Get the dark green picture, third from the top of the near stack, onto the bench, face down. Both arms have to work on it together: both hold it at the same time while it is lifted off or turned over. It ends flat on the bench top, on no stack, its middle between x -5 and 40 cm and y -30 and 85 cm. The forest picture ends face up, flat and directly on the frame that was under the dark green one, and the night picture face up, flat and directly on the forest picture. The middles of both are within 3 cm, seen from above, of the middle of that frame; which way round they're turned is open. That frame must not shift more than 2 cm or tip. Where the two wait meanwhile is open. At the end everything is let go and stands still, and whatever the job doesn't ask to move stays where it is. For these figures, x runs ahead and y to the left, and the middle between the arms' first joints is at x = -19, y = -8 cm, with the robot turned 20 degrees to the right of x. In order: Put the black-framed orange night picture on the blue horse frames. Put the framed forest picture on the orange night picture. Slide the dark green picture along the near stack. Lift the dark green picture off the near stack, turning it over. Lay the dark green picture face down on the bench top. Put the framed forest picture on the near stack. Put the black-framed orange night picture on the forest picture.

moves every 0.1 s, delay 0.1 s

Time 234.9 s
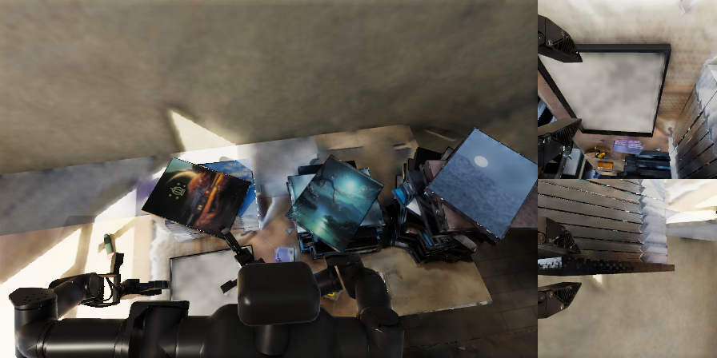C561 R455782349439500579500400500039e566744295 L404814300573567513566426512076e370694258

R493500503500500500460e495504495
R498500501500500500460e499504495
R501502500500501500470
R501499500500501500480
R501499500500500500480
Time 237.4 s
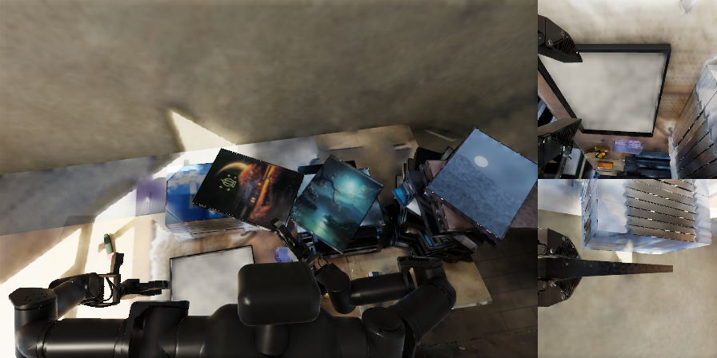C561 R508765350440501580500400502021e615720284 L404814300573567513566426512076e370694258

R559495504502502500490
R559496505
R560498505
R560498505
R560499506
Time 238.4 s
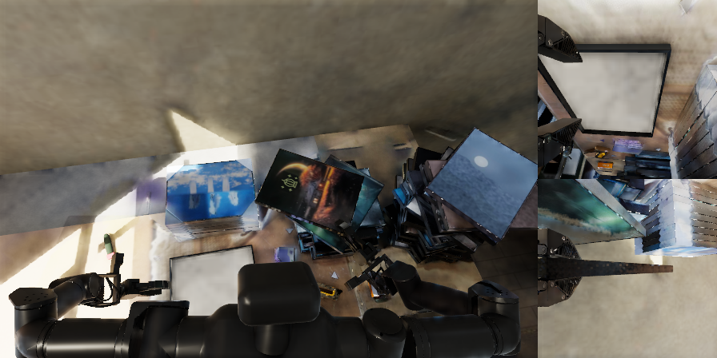C561 R566768350442501582501400501021e632696260 L404814300573567513566426512076e370694258

R555512506501502499490
R544513505
R534514503
R524517502
R519518502
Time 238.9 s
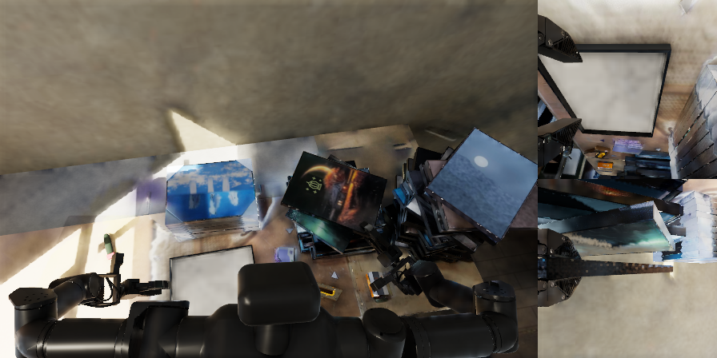C561 R589776351444501583499400501021e632697261 L404814300573567513566426512076e370694258

R509511501
R502503500
R499497501
R499497501
R499497501
R499497501
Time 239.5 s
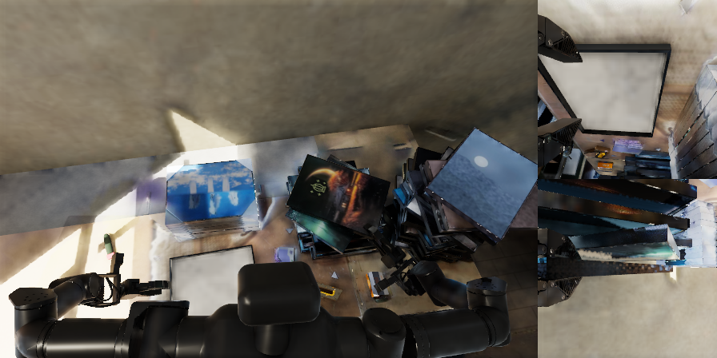C561 R593780350444501583499400501021e631701264 L404814300573567513566426512076e370694258

R499498501
R499498501
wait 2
R500505501
R500511500
R500516499
R501517498
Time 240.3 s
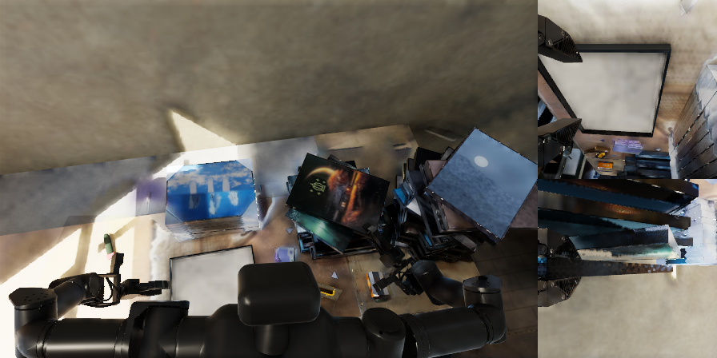C561 R592781351443500583500400500021e630702266 L404814300573567513566426512076e370694258

R501511499500500500521
R501506499500500500521
R501503499499500499518
R501504498498500498507
R501504497
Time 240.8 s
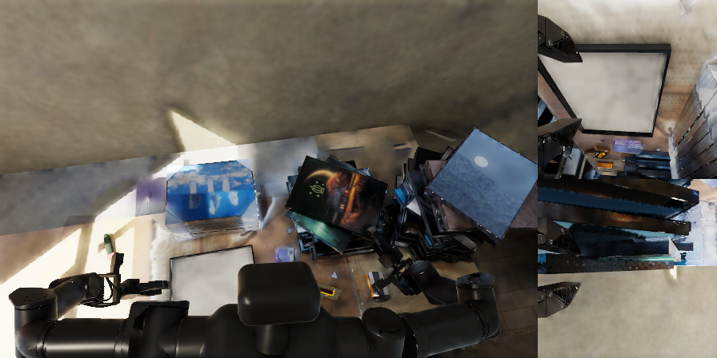C561 R592784351444499583501400499039e629705268 L404814300573567513566426512076e370694258

R501504498
R501504498
R501503498
R510502486
R519502473
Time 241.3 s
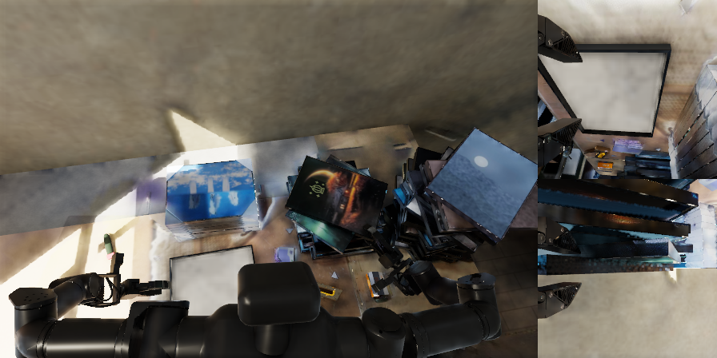C561 R593784351443500582500400500039e629704267 L404814300573567513566426512076e370694258

R524503467
R523503469
R521501472500500500505
R520500474500501500505
R519487476499506500521
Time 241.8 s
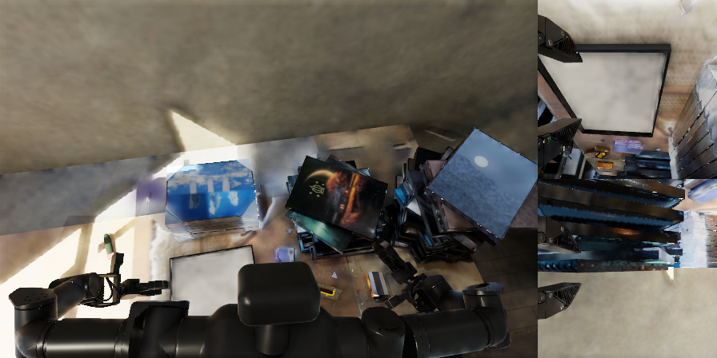C561 R602784336444499583500400499041e631702262 L404814300573567513566426512076e370694258

R518473478499510500519
R510479487500507500514
R502491496500502500505
R498498501
hold
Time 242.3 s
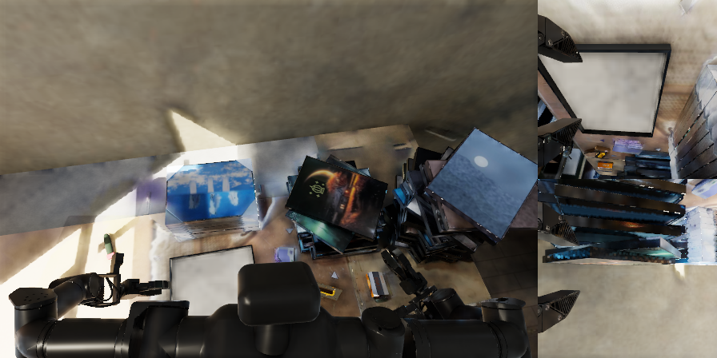C561 R607778329451500587500400500060e633694254 L404814300573567513566426512076e370694258

hold
hold
hold
hold
hold
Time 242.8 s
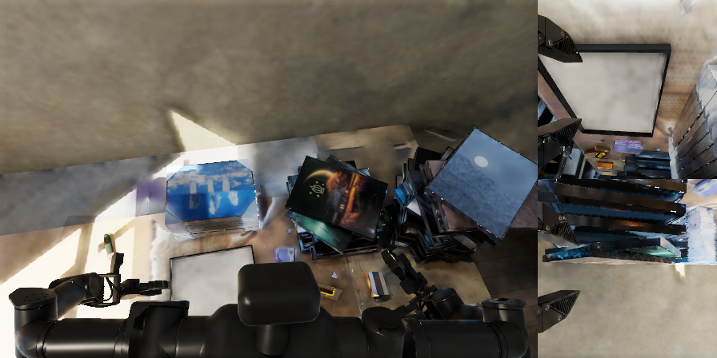C561 R607777329451500587500400500060e633694254 L404814300573567513566426512076e370694258

hold
hold
hold
hold
hold
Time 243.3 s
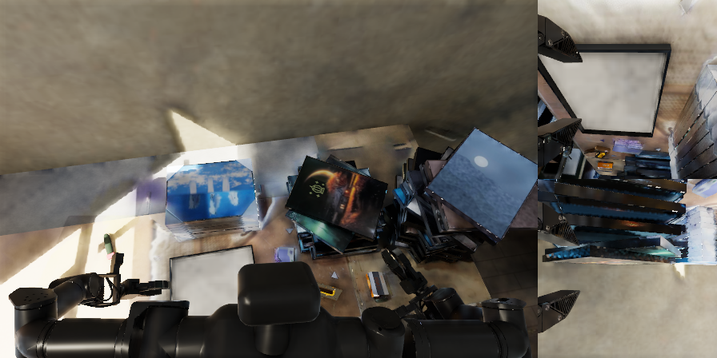C561 R607777329451500587500400500060e633694254 L404814300573567513566426512076e370694258

hold
hold
hold
hold
